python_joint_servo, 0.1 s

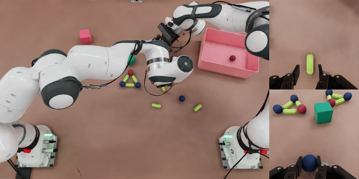R joints 4 51 25 -92 31 128 -121, 530 -116 28, -36 59 -72, 86 51 0, 35. L joints -57 53 -19 -73 31 120 -110, 301 -151 61, 18 8 -98, 42 -91 0, 42. Camera -107 9 1032, 36 1 -93, 1 -100 0
right.servo_j([0.074, 0.899, 0.430, -1.610, 0.543, 2.233, -2.112])
right.gripper.move(0.035)
left.servo_j([-0.992, 0.932, -0.340, -1.280, 0.533, 2.097, -1.915])
left.gripper.move(0.042)

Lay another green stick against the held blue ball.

right.servo_j([0.073, 0.904, 0.429, -1.605, 0.544, 2.232, -2.115])
right.gripper.move(0.000)
left.servo_j([-0.994, 0.942, -0.337, -1.280, 0.537, 2.108, -1.919])
